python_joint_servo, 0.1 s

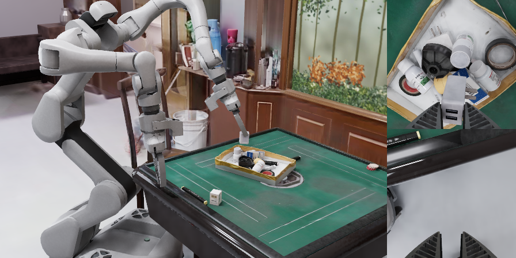R joints 63 -80 -117 -117 74 -79 11, 446 -390 150, 14 -4 -99, 62 -78 11, 22. L joints -79 17 151 -110 -8 13 -33, 597 135 162, 45 6 -89, -34 93 -11, 24. Camera 1032 -1661 847, -33 88 -34, 94 35 0
right.servo_j([1.105, -1.396, -2.047, -2.035, 1.294, -1.384, 0.191])
right.gripper.move(0.022)
left.servo_j([-1.382, 0.297, 2.637, -1.922, -0.143, 0.221, -0.583])
left.gripper.move(0.024)

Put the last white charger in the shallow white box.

right.gripper.move(0.023)
left.servo_j([-1.281, 0.211, 2.603, -1.637, -0.046, -0.017, -0.555])
left.gripper.move(0.000)
